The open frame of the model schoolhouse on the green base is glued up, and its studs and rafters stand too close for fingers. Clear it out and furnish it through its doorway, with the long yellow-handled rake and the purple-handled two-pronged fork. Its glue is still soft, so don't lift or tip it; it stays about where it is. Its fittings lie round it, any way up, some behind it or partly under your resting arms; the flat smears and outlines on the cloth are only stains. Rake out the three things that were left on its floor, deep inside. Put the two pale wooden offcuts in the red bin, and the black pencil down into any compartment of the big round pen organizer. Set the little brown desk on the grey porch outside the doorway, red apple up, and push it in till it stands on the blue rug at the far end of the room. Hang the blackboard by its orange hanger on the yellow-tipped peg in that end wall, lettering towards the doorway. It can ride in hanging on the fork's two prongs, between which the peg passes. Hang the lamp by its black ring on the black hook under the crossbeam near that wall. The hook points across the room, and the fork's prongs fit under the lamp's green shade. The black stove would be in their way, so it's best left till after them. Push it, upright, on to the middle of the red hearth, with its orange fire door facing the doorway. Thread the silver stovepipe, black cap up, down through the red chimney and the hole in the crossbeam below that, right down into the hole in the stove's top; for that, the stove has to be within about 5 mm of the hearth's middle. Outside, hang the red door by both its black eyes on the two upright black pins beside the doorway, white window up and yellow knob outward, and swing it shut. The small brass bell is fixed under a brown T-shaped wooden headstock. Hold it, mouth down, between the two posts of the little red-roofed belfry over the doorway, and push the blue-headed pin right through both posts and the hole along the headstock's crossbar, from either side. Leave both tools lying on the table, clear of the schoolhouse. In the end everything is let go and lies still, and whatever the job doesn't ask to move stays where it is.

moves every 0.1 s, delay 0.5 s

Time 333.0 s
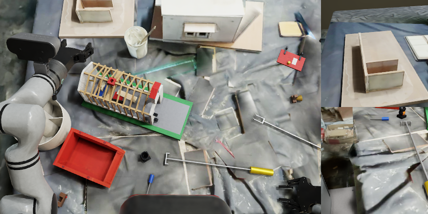C570 R584709263430571508511500599028e611640215 L444672357511557581599502486065e436660252

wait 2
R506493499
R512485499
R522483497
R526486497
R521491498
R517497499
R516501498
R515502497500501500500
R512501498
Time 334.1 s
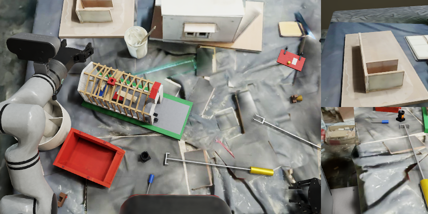C570 R592702261430571508511500599028e614636217 L444672357511557581599502486065e436660252

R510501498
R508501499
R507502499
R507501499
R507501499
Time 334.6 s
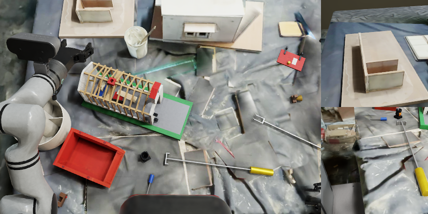C570 R599702260430571509512500599028e617633221 L444672357511557581599502486065e436660252

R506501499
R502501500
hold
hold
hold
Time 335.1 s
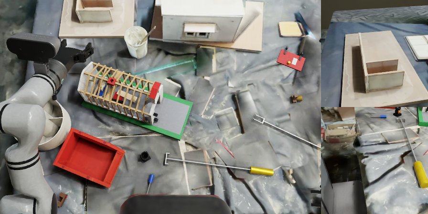C570 R603703259430571509512500599028e618631225 L444672357511557581599502486065e436660252

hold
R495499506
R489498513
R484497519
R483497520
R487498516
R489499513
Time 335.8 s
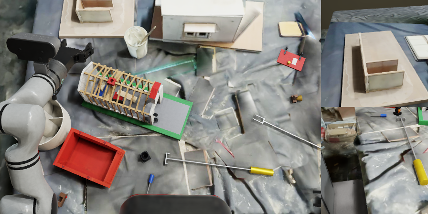C570 R603703260430571508512501599028e618631226 L444672357511557581599502486065e436660252

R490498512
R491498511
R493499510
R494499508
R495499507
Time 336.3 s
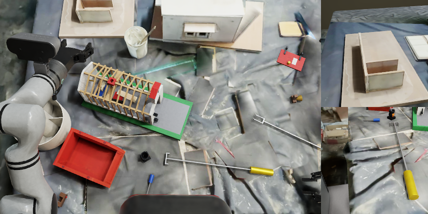C570 R596702268430571508512501599028e617634226 L444672357511557581599502486065e436660252

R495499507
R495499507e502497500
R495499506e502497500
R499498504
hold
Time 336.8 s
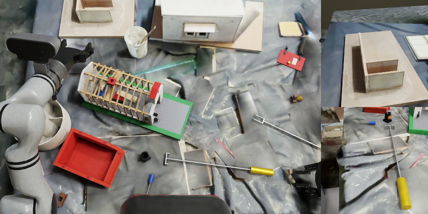C570 R593701272430571508512500599028e616635227 L444672357511557581599502486065e436660252

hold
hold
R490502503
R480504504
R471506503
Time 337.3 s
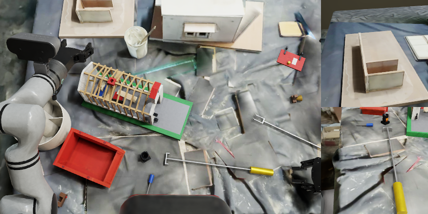C570 R591701275430571508512500599028e616635227 L444672357511557581599502486065e436660252

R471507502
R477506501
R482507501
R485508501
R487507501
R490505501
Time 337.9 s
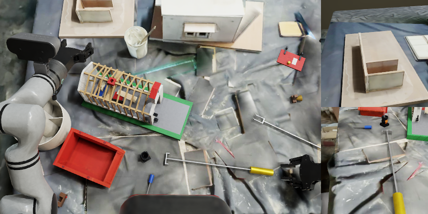C570 R580703277430571509512500599028e614639224 L444672357511557581599502486065e436660252

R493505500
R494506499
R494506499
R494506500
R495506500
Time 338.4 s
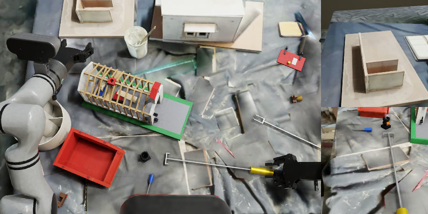C570 R574705278430571509512500599028e611642223 L444672357511557581599502486065e436660252

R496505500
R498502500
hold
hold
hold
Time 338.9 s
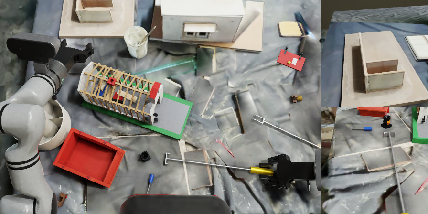C570 R571708278430571509512500599028e610644222 L444672357511557581599502486065e436660252

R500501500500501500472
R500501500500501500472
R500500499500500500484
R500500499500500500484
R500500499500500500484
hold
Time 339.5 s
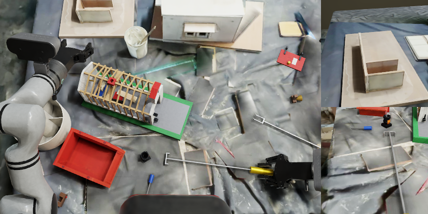C570 R570708278430571509512500599018e610644222 L444672357511557581599502486065e436660252

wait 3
R500490501
R500480501
R498478515500505499490
R497483525500508498490
R497487524501506499490
R497492521501505499490
R497495520501506499490
R497496518501505499490
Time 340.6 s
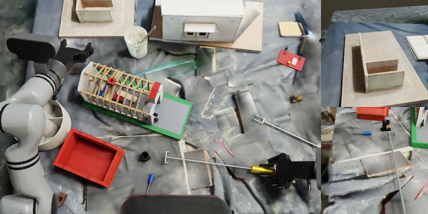C570 R570703280431571510516501599018e610643222 L444672357511557581599502486065e436660252

R497496514500504499490
R498496512
R498497510501502500490
R499498509501503499490
R498498508
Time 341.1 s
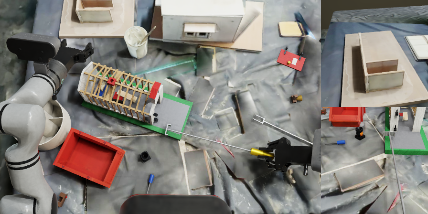C570 R569699290434573518527501596018e611643224 L444672357511557581599502486065e436660252

R498498508500502500490
R498498509
R499498505
R499499502
hold
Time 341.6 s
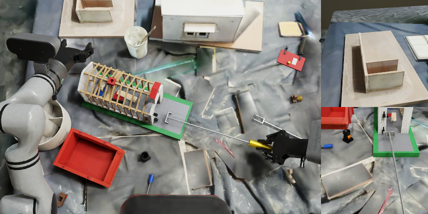C570 R568698295436574522532500595018e611643226 L444672357511557581599502486065e436660252

hold
hold
hold
hold
hold
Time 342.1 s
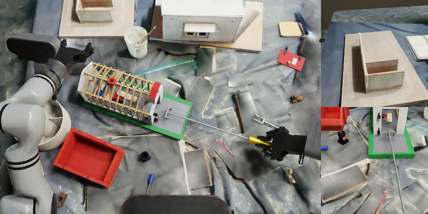C570 R568698296436573522533500594018e610643227 L444672357511557581599502486065e436660252

R490499504500501499490
R481499507
R477500509
R477500509
R472500511
R468500514
R479499510
R479499510
R473501513
R473499513501500500490
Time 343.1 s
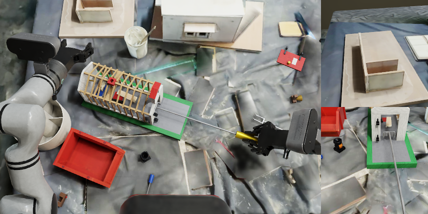C570 R556698301437574522534501594018e608646231 L444672357511557581599502486065e436660252

R474499513
R473500513
R474499512
R485499507
R488499506
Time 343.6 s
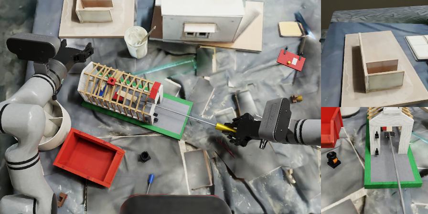C570 R543697307437574523534500594018e603649238 L444672357511557581599502486065e436660252

R488500507
R487500507
R490500505
R492500504
R493500504
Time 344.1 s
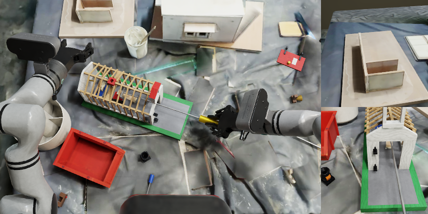C570 R533697312437574523534500594018e599651244 L444672357511557581599502486065e436660252

R494501504
R493500504
R493500503
R496500502
hold
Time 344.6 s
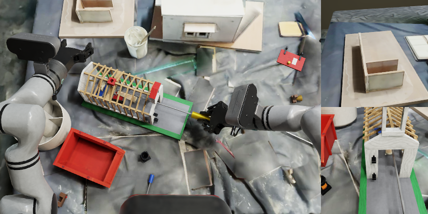C570 R528697314437574523534500594018e597651247 L444672357511557581599502486065e436660252

hold
hold
hold
R500505500
R501510500500501500490
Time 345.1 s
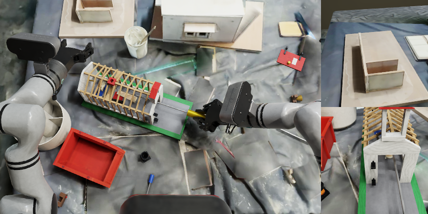C570 R526697315437574523534500594018e595652249 L444672357511557581599502486065e436660252

R501513499
R501513499
R508507495
R516503492499501500490
R522502490
R524501490499502499490
R515501493
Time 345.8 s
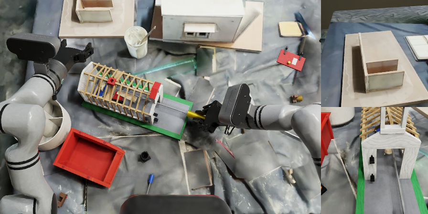C570 R526702315437574524535500594018e595653246 L444672357511557581599502486065e436660252

R513501495
R515501494500499500490
R517501495
R510501497
R508500497
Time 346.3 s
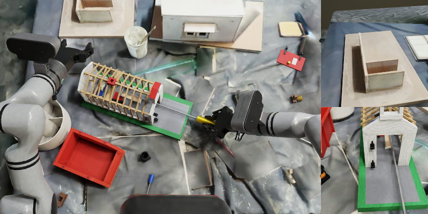C570 R534702311438574524537500593018e598652242 L444672357511557581599502486065e436660252

R508500497
R510501497500499500490
R509501497
R509501497
R509500497
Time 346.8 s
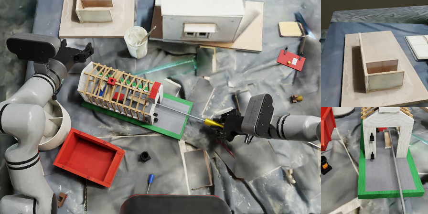C570 R539702310437574524536500593018e600651239 L444672357511557581599502486065e436660252

R507500498
R503501498
R501501499
hold
hold
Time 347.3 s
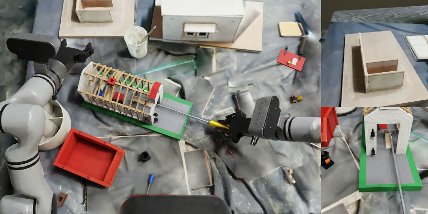C570 R543702309437574524535500594018e602651238 L444672357511557581599502486065e436660252

R504500498499499499490
R506499496
R506499497
R506499497
R507498496499500499490
R506499497
R506499497
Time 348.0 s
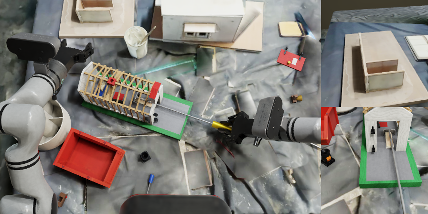C570 R545702308437575522534500594018e603650238 L444672357511557581599502486065e436660252

R507500496
R506500496
R505500496
R506500496
R506500496
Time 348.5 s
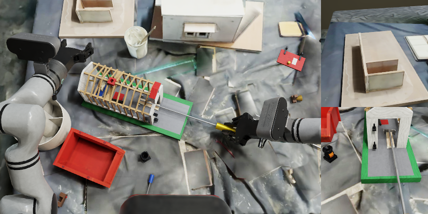C570 R547701306438575522534501594018e604649237 L444672357511557581599502486065e436660252

R506500496
R506499496
R505499496
R506500496
R507500496
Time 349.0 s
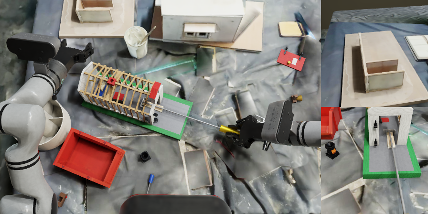C570 R550701305438575522534501594018e605648235 L444672357511557581599502486065e436660252

R506500497
R506500496
R507500496
R506500496
R506500497
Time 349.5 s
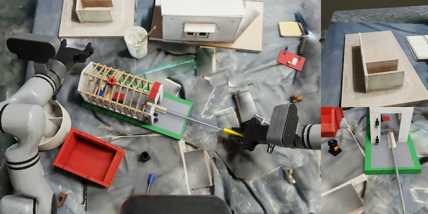C570 R552701303438575522534501594018e606648233 L444672357511557581599502486065e436660252

R506500496
R506500497
R506500497
R507500497
R507501497
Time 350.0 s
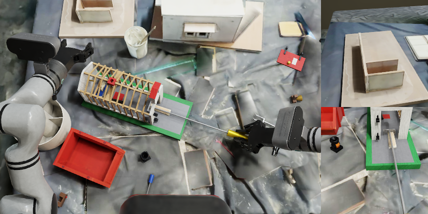C570 R555701301438575522534501594018e606647231 L444672357511557581599502486065e436660252

R507500497
R507500497
R506500498
R506500498
R507500498
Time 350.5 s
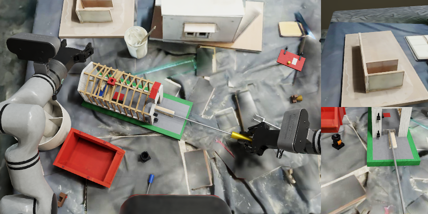C570 R558701300438575522534501594018e607647230 L444672357511557581599502486065e436660252

R507500497
R507500497
R507500497
R506500497
R506500497
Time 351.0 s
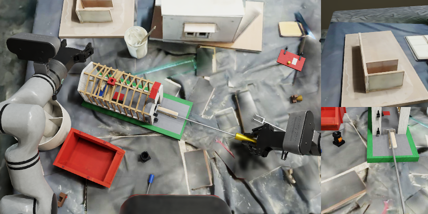C570 R561701299438575522534501594018e608646229 L444672357511557581599502486065e436660252

R506500496
R506500496
R506500496
R506500496
R506500496
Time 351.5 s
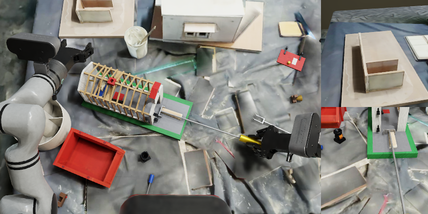C570 R563701298438575522534501594018e609645228 L444672357511557581599502486065e436660252

R503500497
R501500499
hold
hold
R499491500500499499490
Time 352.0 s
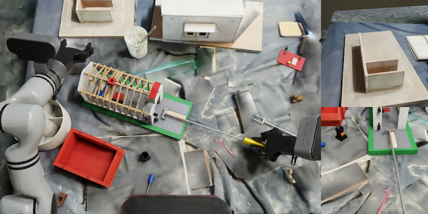C570 R566701296438575522534501594018e609644227 L444672357511557581599502486065e436660252

R498483500
R504489489501494500490
R511499476500489501490
R515505468499488501490
R515504468500487502490
R512503477499491501490
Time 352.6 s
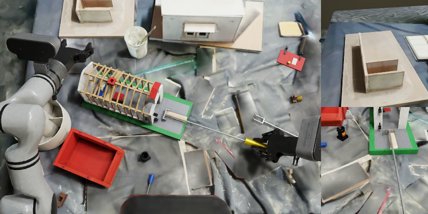C570 R566698295438576521532500595018e611643226 L444672357511557581599502486065e436660252

R510502480499493501490
R509502479500491501490
R509503480499493501490
R507506487499495501490
R505509490499497501490
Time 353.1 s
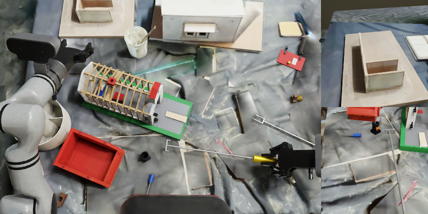C570 R572699282434575508513500599018e613640225 L444672357511557581599502486065e436660252

R503508493500497500490
R501505495
R500506497
R500507498
R500508499
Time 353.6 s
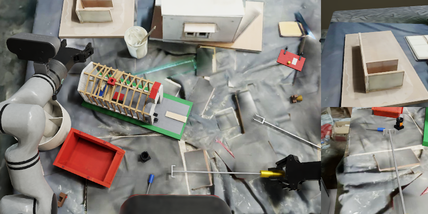C570 R576702274432573501501500600018e614639225 L444672357511557581599502486065e436660252

R499508500
R499506500
R499503500
R500501500
hold
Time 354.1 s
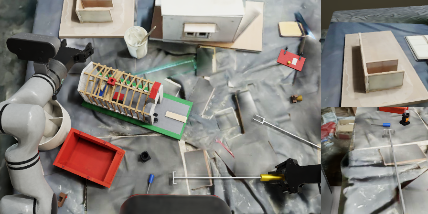C570 R576705273432574499499500600018e613640225 L444672357511557581599502486065e436660252

hold
R499500501500500500514
R499500501500500500513
R500500500500500500510
hold
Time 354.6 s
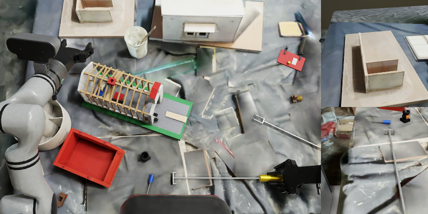C570 R576707273432573500500500600018e613640225 L444672357511557581599502486065e436660252

hold
hold
hold
hold
hold
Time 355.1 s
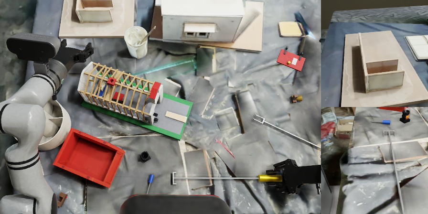C570 R576707273432573500500500600029e613639225 L444672357511557581599502486065e436660252

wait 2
R505492500
R511484500
R504479508499502498500
R493478515499504496500
R481484520501504496500
R475492520500504495500
R473496518500504495500
R472496519501504495500
R471496520500505495500
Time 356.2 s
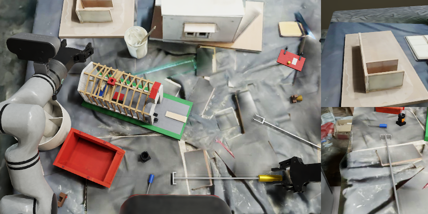C570 R575698277435576501504502600029e614638226 L444672357511557581599502486065e436660252

R472495520500504496500
R472495519500503496500
R471496520500504495500
R472495520501504495500
R472495520501504496500
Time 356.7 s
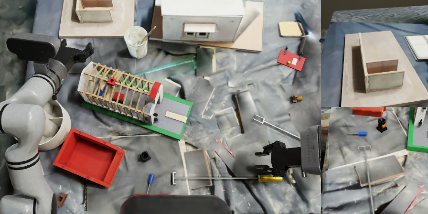C570 R563696285442581506514503599029e613639230 L444672357511557581599502486065e436660252

R471495521500504495500
R471494520500504495500
R471494520501503495500
R471495519501503495500
R473495517500503496500
